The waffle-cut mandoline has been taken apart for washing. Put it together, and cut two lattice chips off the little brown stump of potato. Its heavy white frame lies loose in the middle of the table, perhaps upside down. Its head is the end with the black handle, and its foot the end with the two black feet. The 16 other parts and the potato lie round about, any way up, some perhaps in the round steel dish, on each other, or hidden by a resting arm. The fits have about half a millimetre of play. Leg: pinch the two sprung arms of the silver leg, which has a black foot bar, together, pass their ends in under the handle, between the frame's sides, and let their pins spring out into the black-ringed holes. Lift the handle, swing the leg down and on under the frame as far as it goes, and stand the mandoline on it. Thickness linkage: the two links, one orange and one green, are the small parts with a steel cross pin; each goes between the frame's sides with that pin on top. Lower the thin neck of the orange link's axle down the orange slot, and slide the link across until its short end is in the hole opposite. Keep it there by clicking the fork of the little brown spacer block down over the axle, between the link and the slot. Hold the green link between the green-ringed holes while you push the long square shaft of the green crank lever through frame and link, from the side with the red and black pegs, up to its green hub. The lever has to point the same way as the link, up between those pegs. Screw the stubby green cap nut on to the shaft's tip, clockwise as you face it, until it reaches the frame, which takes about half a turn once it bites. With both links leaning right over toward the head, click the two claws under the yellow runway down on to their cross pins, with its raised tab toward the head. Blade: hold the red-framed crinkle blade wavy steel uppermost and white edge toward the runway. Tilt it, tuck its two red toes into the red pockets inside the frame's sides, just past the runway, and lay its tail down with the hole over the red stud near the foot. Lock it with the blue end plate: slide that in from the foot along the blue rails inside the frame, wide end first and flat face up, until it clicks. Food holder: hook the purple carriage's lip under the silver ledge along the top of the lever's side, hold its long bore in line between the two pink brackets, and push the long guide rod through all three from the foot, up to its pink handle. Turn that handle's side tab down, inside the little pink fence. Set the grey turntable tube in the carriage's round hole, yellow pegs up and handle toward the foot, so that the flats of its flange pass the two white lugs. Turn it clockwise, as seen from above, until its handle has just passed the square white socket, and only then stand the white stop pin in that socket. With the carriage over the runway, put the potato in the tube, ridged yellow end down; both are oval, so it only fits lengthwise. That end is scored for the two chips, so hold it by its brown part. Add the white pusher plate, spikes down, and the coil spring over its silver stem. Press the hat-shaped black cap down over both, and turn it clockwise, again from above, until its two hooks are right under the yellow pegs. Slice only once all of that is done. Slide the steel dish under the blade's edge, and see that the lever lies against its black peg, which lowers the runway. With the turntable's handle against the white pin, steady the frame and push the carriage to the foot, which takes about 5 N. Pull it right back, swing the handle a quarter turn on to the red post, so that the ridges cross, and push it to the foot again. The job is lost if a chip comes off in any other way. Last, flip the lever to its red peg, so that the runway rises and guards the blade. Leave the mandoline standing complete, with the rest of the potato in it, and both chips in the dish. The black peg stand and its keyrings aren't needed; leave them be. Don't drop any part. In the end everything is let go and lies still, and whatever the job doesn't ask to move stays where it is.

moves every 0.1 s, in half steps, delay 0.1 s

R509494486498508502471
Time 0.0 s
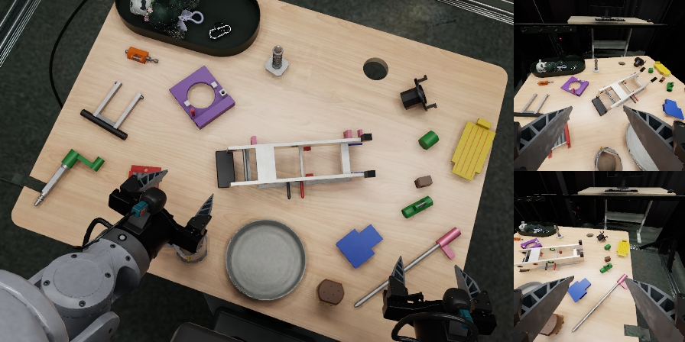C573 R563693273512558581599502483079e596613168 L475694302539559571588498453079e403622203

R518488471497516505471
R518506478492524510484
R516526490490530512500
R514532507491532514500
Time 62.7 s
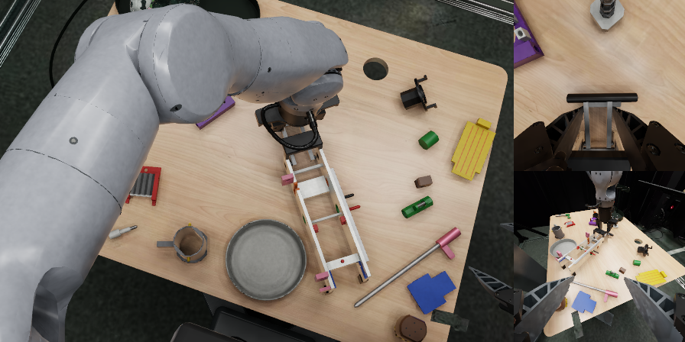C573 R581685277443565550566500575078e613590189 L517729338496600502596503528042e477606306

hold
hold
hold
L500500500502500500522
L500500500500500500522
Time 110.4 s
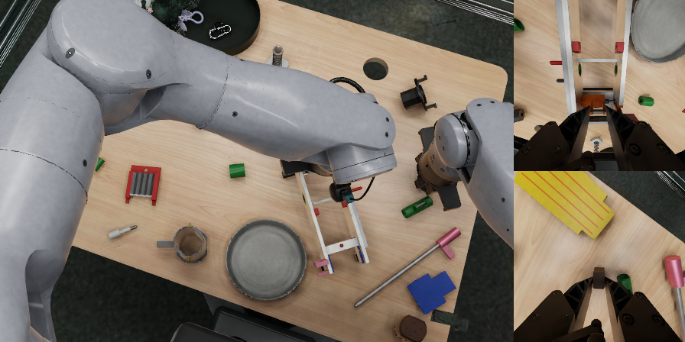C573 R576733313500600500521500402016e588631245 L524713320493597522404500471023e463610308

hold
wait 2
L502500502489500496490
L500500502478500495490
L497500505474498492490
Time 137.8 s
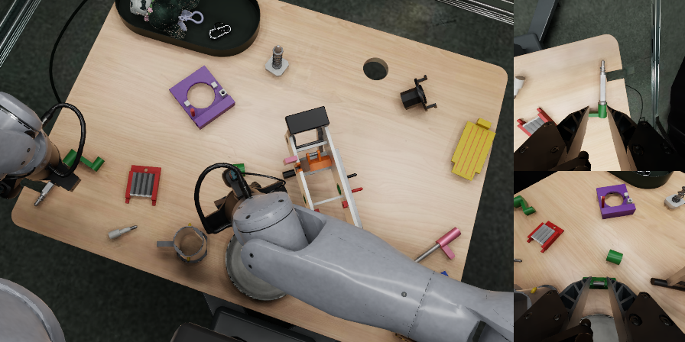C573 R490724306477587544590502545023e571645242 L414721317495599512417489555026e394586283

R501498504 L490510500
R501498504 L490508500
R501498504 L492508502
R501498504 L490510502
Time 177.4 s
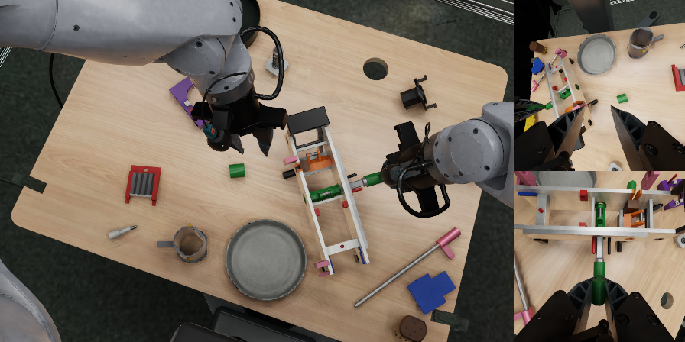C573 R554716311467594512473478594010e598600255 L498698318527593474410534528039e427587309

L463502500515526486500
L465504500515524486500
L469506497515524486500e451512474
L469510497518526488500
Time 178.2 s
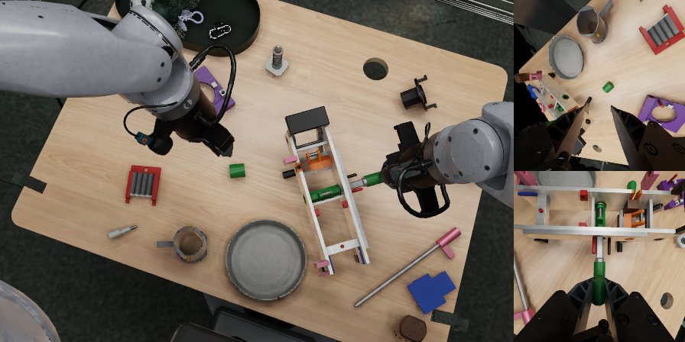C573 R554716311467594512473478594010e598600255 L487700320537592487435536567039e411589300

L478520495519524492500
L481522490519524492500
L484522493521526491500
L486528491519526492500
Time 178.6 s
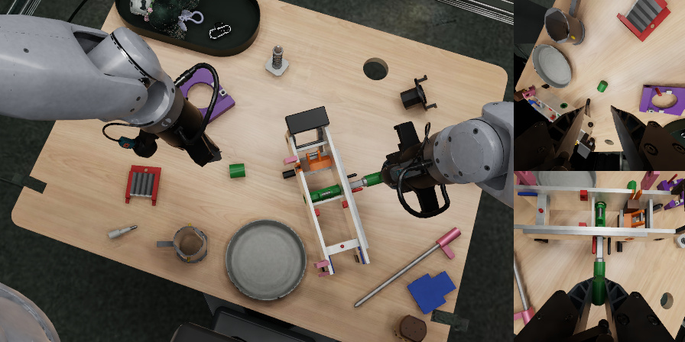C573 R554716311467594512473478594010e598600255 L484704320542591494453527584039e408589298

L488530490519524494500
L490536490521524495500
L494538491521524495500
L502548489521524495500
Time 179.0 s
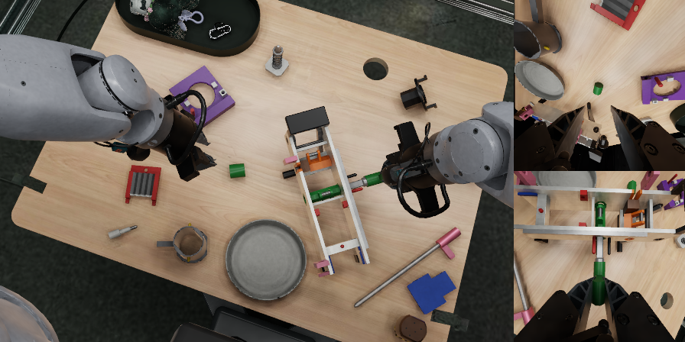C573 R554716311467594512473478594010e598600255 L483709320547588501471514595039e407592297

L506554492520524498500
L504540489510514500500
L506530492504506501500e509526504
L509530496504504501500e511526504
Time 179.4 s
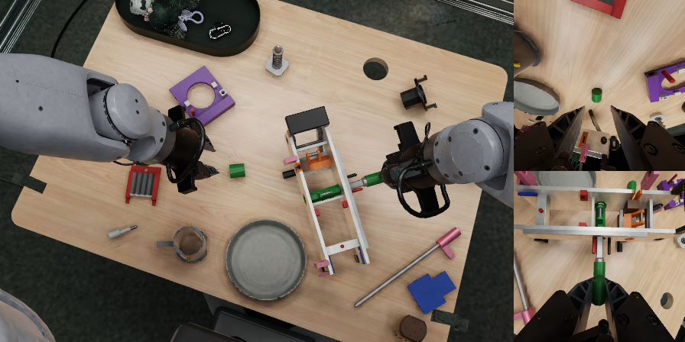C573 R554716311467594512473478594010e598600255 L484717319549587505484504599039e411596300

L512528497504504499500
L510522498
L508518500
L508514500502502500500
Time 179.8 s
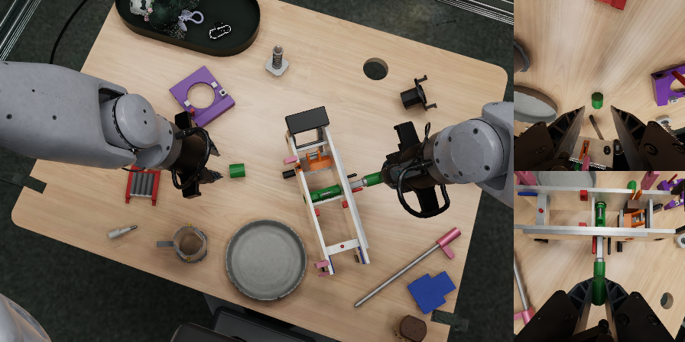C573 R554716311467594512473478594010e598600255 L486722319550587505487502599039e413600301

L508512498
L506512499
L506512499502500500500
L506512501
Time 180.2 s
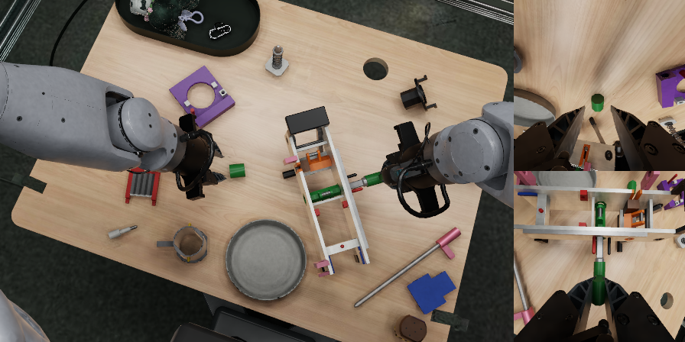C573 R554716311467594512473478594010e598600255 L488724319550586506487500599039e415602301

L504510499
L504504499
hold
hold
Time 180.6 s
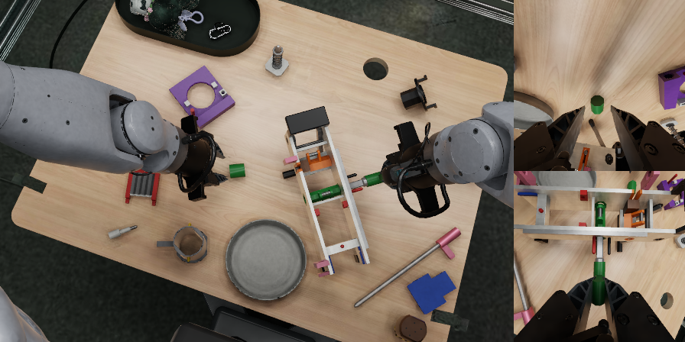C573 R554716311467594512473478594010e598600255 L488725319550586506487500599039e417603302

hold
L508512498500502500500
L512522499
L510518500
L508514500
L507514503
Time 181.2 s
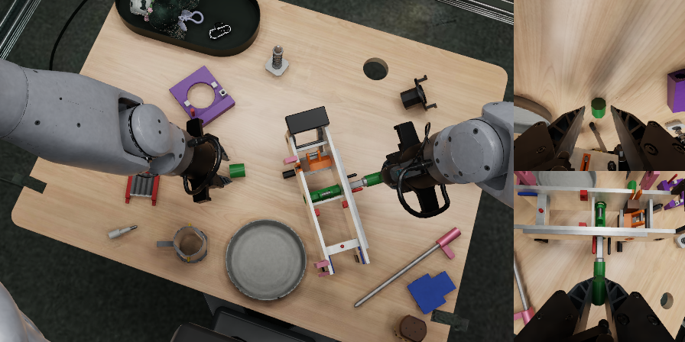C573 R554716311467594512473478594010e598600255 L490729319550586506488500599039e419605303

L507512503
L506512501
L506508501
L504508501
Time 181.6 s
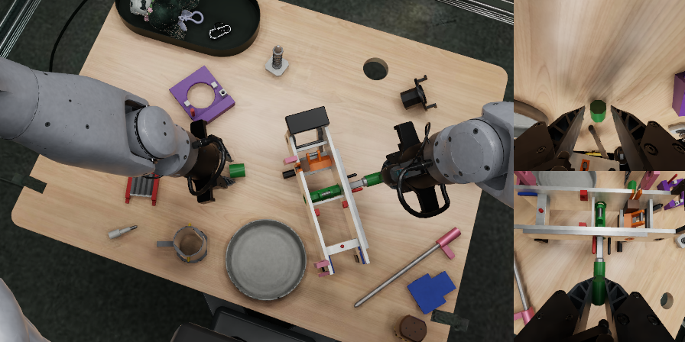C573 R554716311467594512473478594010e598600255 L491731319550586506488500599039e421607303

L505510503
L504510501
L504506501
hold
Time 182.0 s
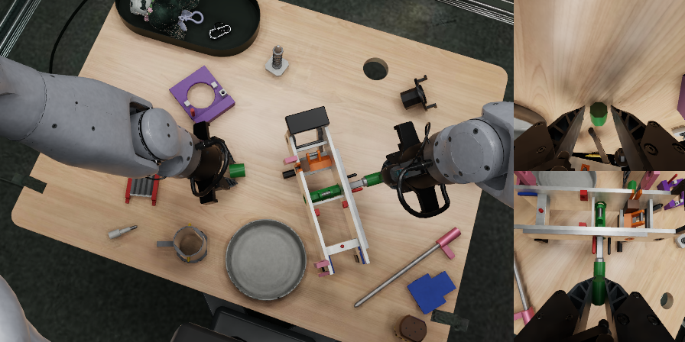C573 R554716311467594512473478594010e598600255 L492732319550586506488500599039e422608303

L500500502500502500460
L498500500500502500460
L498500500502500500475
L498500500500500500477
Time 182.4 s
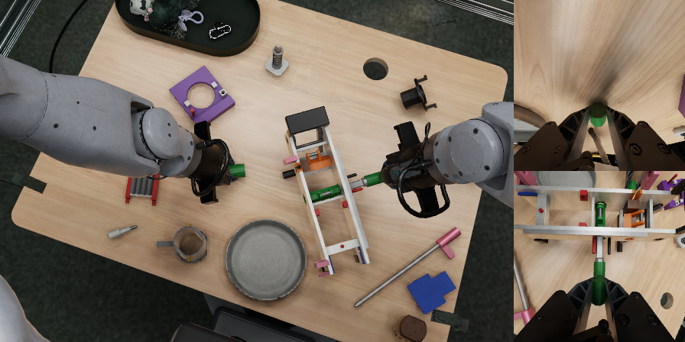C573 R554716311467594512473478594010e598600255 L492733319550586506489500599024e423609303

L498500498500500500477
L498502500500500500477
hold
hold
hold
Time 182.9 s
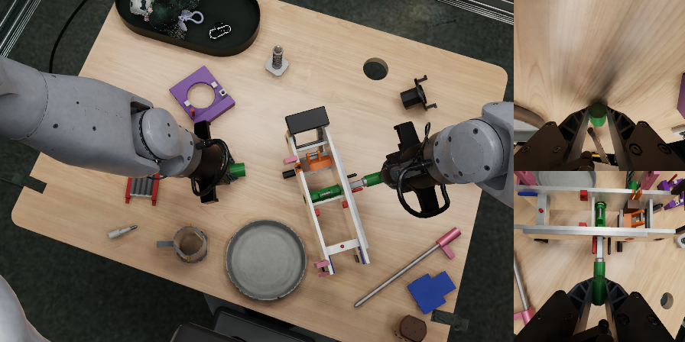C573 R554716311467594512473478594010e598600255 L492733319550586506489500599024e422608303

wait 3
L498486500
L498470500
L502448500496500499490
L505436497493498497490
L510446490483496496490
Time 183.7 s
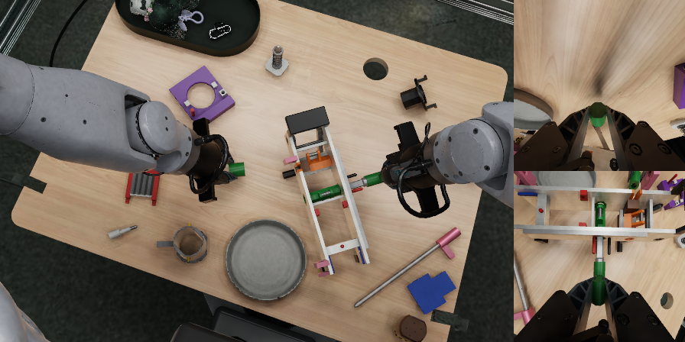C573 R554716311467594512473478594010e598600255 L493726318550586503489503599024e420604303

L512460479472494494490
L512472481470494492490
L511482483470494492490
L508492482470494494490
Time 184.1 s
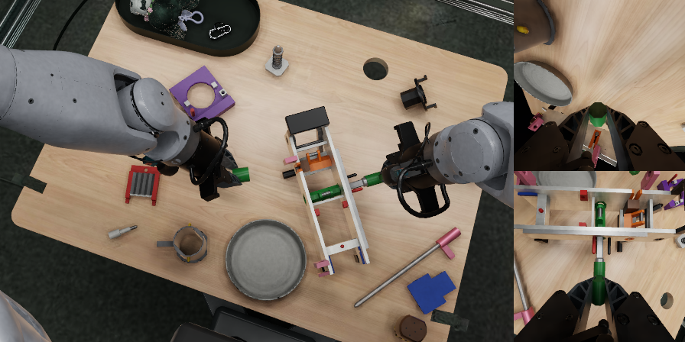C573 R554716311467594512473478594010e598600255 L495718312554583487486524596024e417601303

L509496475470494494490
L509498475468494495490
L511500475468494495490
L513502477470494494490
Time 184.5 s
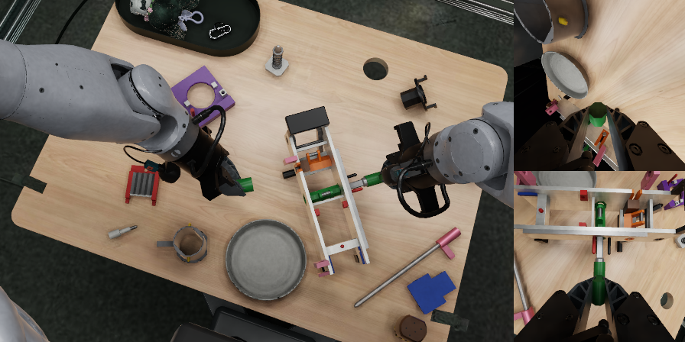C573 R554716311467594512473478594010e598600255 L497717307559575470484547587024e420604303

L513502475468496495490
L515504476468496495490
L518506478470494492490e521542495
L523506476468494493490e527546492
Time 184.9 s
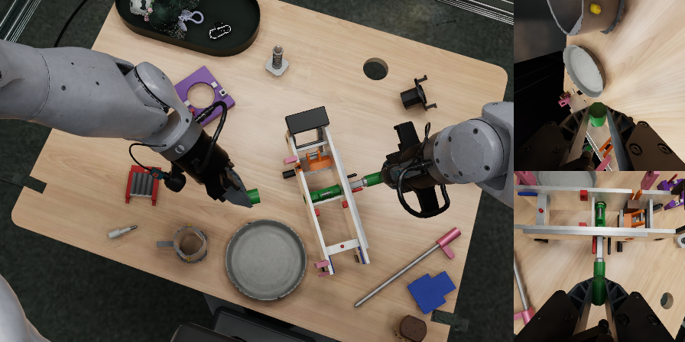C573 R554716311467594512473478594010e598600255 L500717301564563456484567572024e425610304

L528508479468494495490
L533510491481496496490
L529510500492498500490
L525506503494498499490
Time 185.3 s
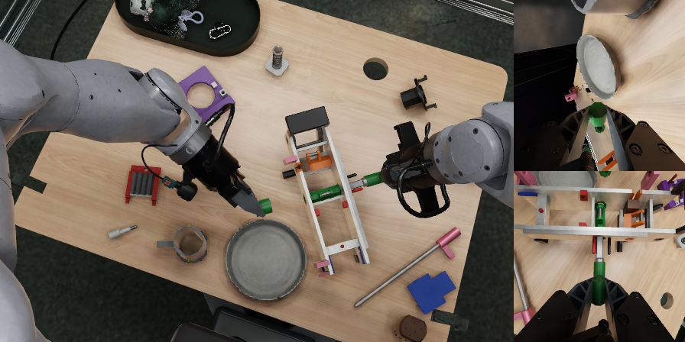C573 R554716311467594512473478594010e598600255 L505719297567552447484580558024e431618303

L523504503
L516504500498500498490
L515502501
L513502503496500501490
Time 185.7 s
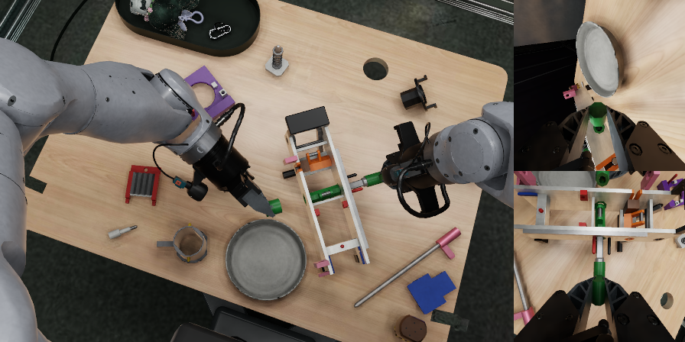C573 R554716311467594512473478594010e598600255 L509720298568550446485581556024e435620302

L513500503
L513502503498498498490
L511502502
L506502501
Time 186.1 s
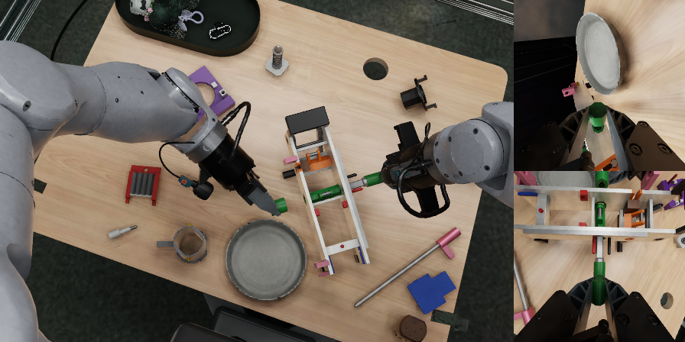C573 R554716311467594512473478594010e598600255 L511720298568549445484582554024e437622302

L504498501
hold
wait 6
R496500499492500500491
R492500500483500498491
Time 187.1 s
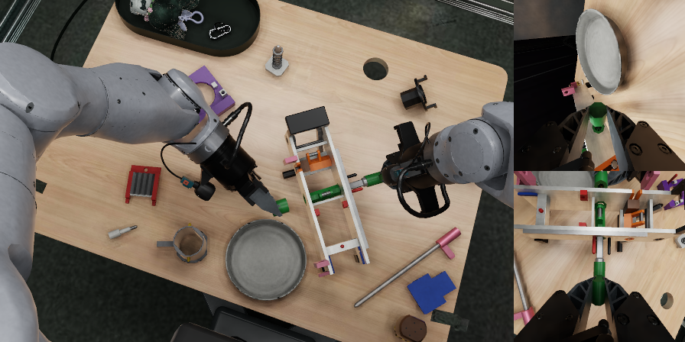C573 R554716311467594510473481594010e597600256 L511720298568548445485583554024e438622302

R488498503481498496491
R484498502483498496491
R482500500483498496491
R480500500481498496491
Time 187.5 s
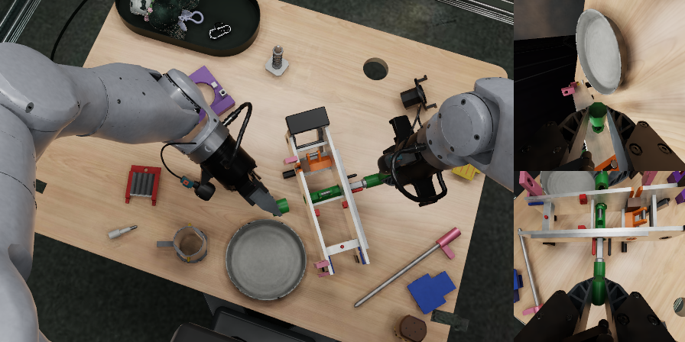C573 R553715311471596498473493596010e593601260 L511720298568549445484583554024e437622302

R486500501489498498491
R486500501494498499491
R490500500489500498491
R488500503487500497491
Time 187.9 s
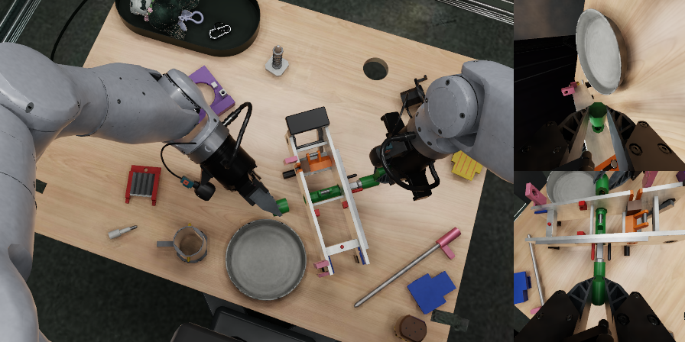C573 R551715311473596490472503596010e588602264 L511720298568549445484583554024e437622302

R486500501489498498491
R486500501489498498491
R488500501489500498491
R488500501
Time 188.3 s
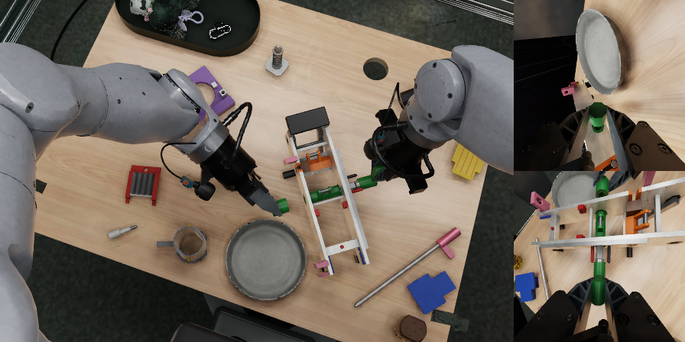C573 R550715311476595480472512595010e583604267 L511720298568549445484583554024e437622302

R492500502
hold
hold
hold
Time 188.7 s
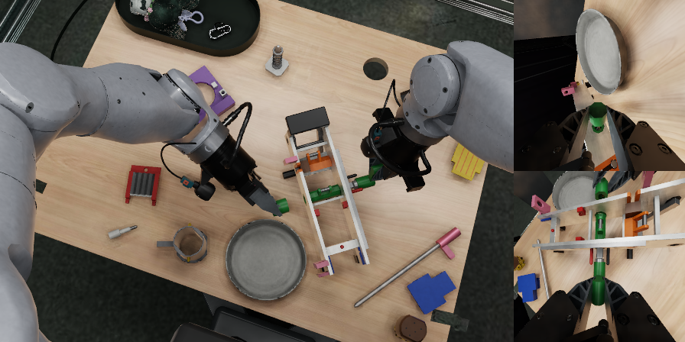C573 R549715311475595480472513595010e582605268 L511720298568549445484583554024e437622302

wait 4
R496498499
R493498497
R491498496
R491498498
R491498498
R491498498
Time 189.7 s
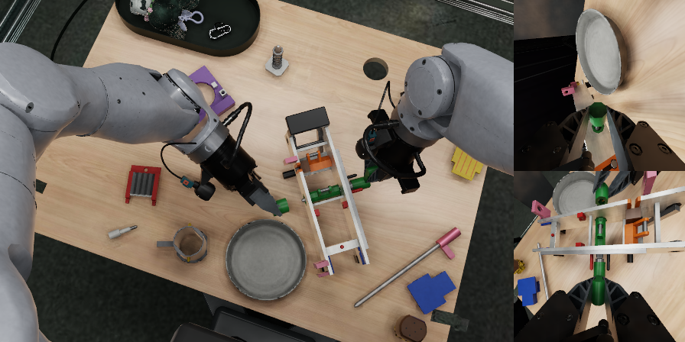C573 R547715310475595480472513595010e582605268 L511720298568549445484583554024e437622302

R493500497
R496500499
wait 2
R493498497
R489498496
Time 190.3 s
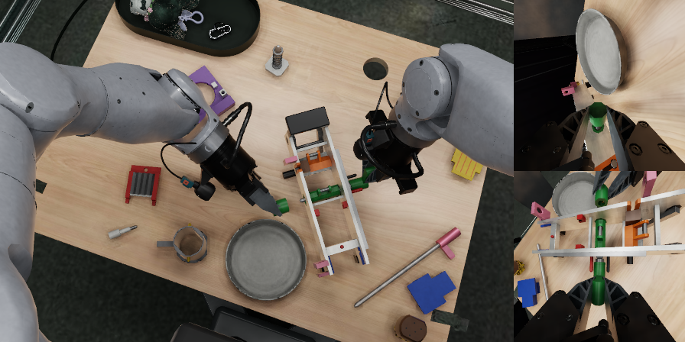C573 R546715310475595480472513595010e582604268 L511720298568549445484583554024e437622302

R491498498498500502491
R494498499
R491500498
R491498498
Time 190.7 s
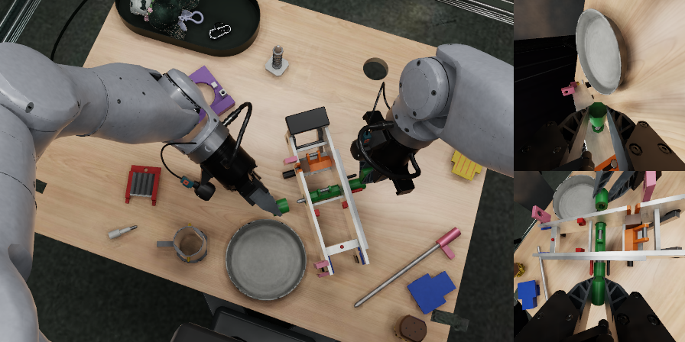C573 R545715310475594479472513595010e582604268 L511720298568549445484583554024e437622302

R491498498502500498491
R491498498
R491498498
R495500497
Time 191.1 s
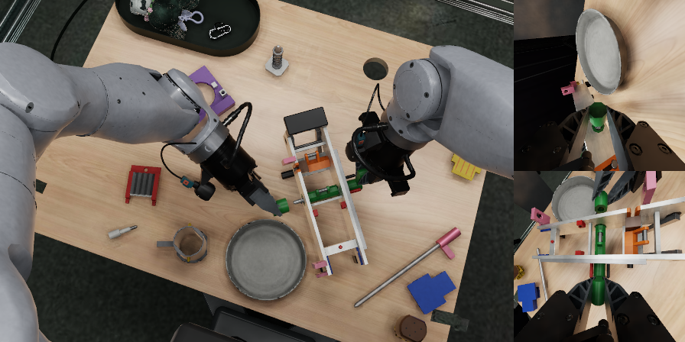C573 R543715309475595480473513595010e582604268 L511720298568549445484583554024e437622302

hold
hold
hold
hold
hold
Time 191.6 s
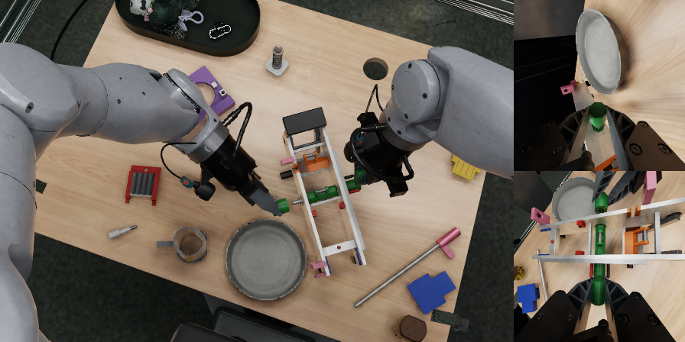C573 R543715309475595480473513595010e582604268 L511720298568549445484583554024e437622302

hold
R500500500499498504491
R498500502496496509491
R498500502497498503491
R498500502501500496491
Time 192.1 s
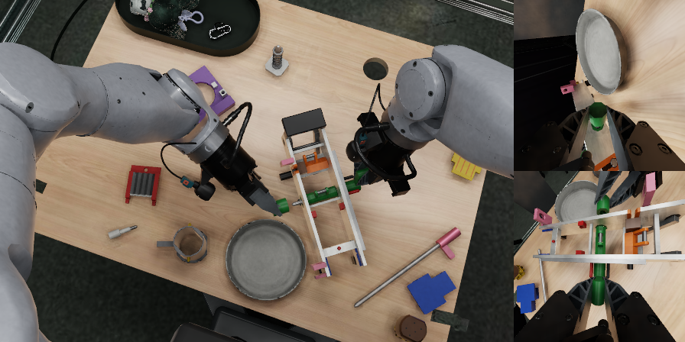C573 R543715309473594478470514595011e581605268 L511720298568549445484583554024e437622302

R498498500503502495491
R500498500503504495491
R502498500502506498491
R502500500500506502491
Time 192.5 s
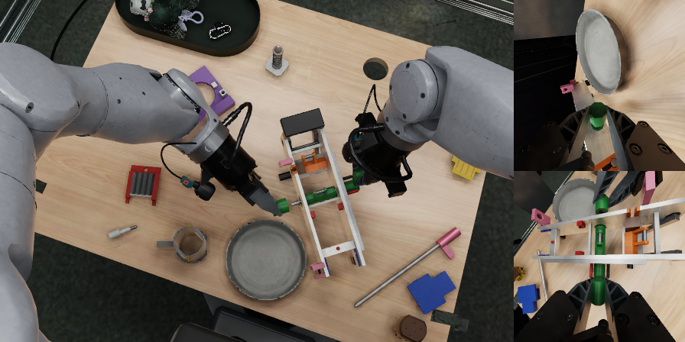C573 R542715309475595480473513595011e582604268 L511720298568549445484583554024e437622302

R502500502499504504491
R500500502499502504491
R500500502499500504491
R499500504499498504491
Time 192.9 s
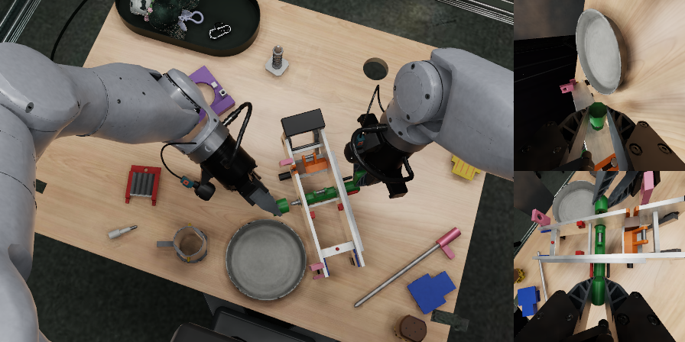C573 R542715309473594479473513595011e582604268 L511720298568549445484583554024e437622302

R499500504500496502491
R499500504500494498491
R498498502502498498491
R500498500502504498491
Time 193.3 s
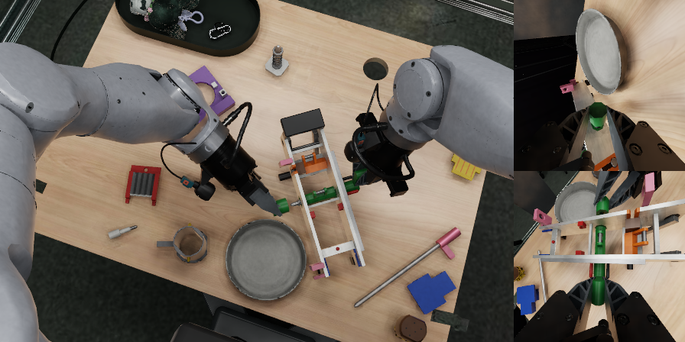C573 R542715309473594479471513595011e581605268 L511720298568549445484583554024e437622302

R500500500
hold
hold
hold
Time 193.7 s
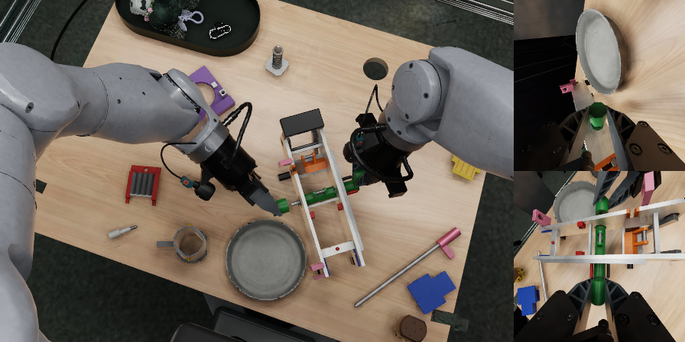C573 R542715309474594479472513595011e582605268 L511720298568549445484583554024e437622302

R498498502499500504491
R496496501498498509491
R498496498
R498496498
R497498497
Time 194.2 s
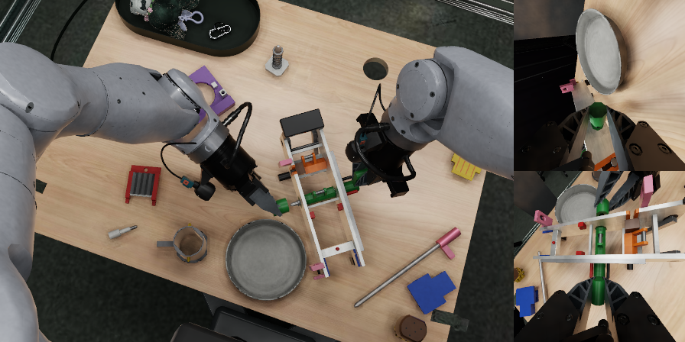C573 R542715309471593478471513595011e582605268 L511720298568549445484583554024e437622302

R497500497500502500491
R496500499
R496502501
R497500503
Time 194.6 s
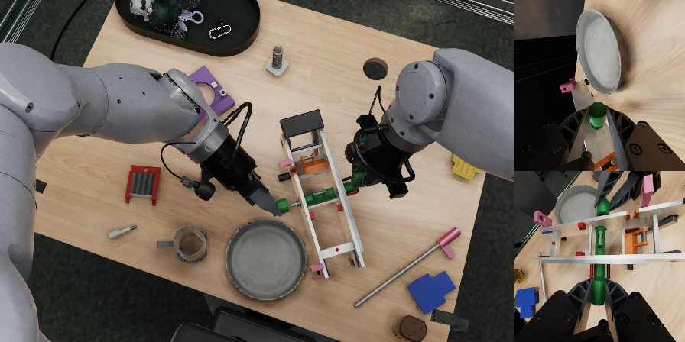C573 R542715308471593478472513595011e582605268 L511720298568549445484583554024e437622302

R497500503
R495498503500500498491
R495498505
R495496503
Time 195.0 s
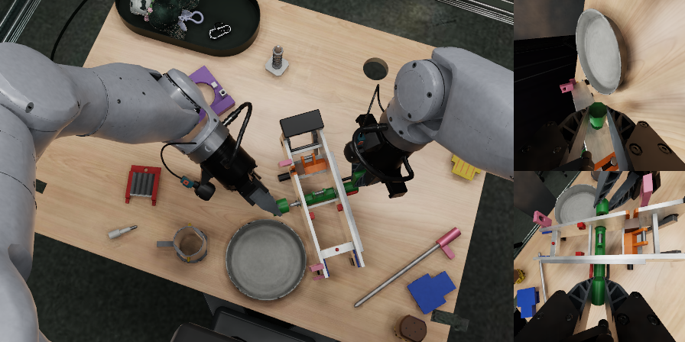C573 R541715308472593478472514595011e582605268 L511720298568549445484583554024e437622302

R496494501
R498496498
R498498500
hold
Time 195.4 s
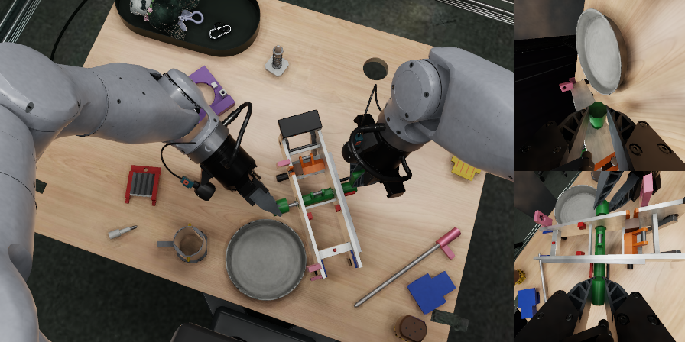C573 R541715308472593478472514595011e581605268 L511720298568549445484583554024e437622302

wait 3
R498500500499496506491
R498500500498494511491
R498500500498496502491
R496498499501498494491
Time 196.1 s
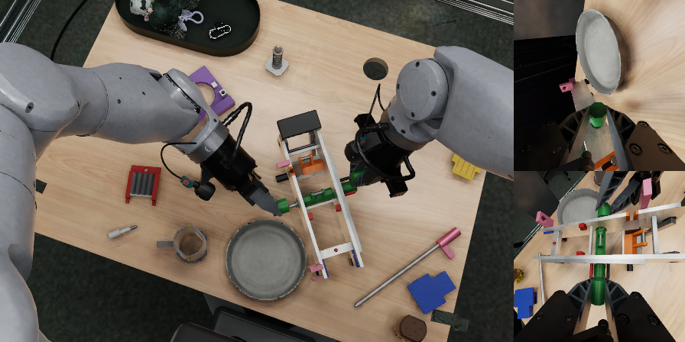C573 R541715308469592477469513594011e581606268 L511720298568549445484583554024e437622302

R495498497502502491491
R497498497503506493491
R501500496502508498491
R503500495500510502491
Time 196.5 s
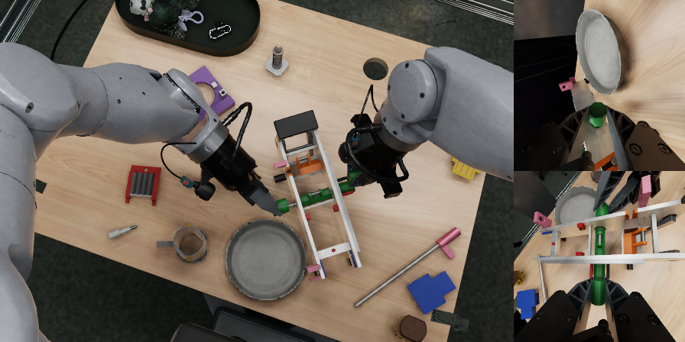C573 R540715308472594479472513595011e581605268 L511720298568549445484583554024e437622302

R502502498497506505491
R502502500497502507491
R500502502497498507491
R498500502497494507491
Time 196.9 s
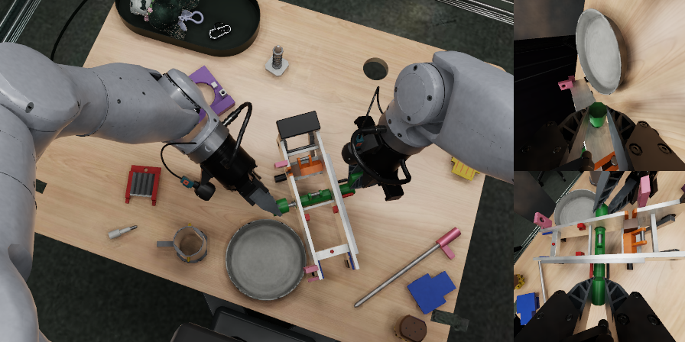C573 R540715307468592478474514595011e582606267 L511720298568549445484583554024e437622302

R499500504500492502491
R498500502502492498491
R498498500501498496491
R498498498501504494491
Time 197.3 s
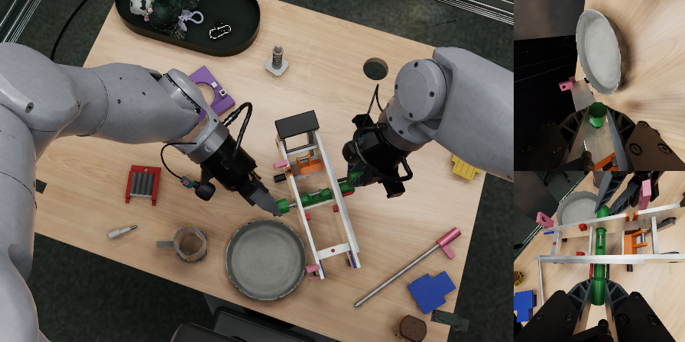C573 R539715308469592477470513594011e581606268 L511720298568549445485583554024e437622302

R500500498
hold
hold
hold
